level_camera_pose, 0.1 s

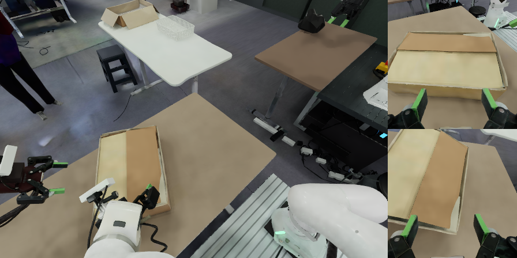R -167 537 169, -10 67 74, 85 -33 41, 82. L -416 559 234, 81 52 27, 32 0 -95, 83. Camera 752, 0 79 61, 100 0 0
R458634292490567574585467541082 L396640308581552527532500405083

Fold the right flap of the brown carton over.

done
